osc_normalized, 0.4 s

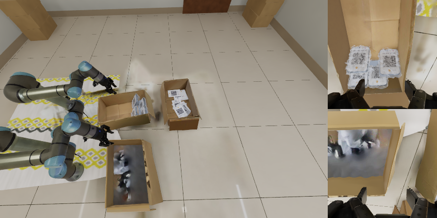R 441 -79 352, 38 2 -93, -4 100 1, 73. L 440 359 358, 39 2 -92, -4 100 0, 73. Camera 781 -407 1227, 5 51 -86, 99 -13 -2

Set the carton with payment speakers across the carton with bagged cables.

[0.243, 0.611, -0.246, -0.010, 0.077, 0.034, -0.48, 0.231, 0.269, -0.260, -0.010, 0.084, 0.019, -0.47]
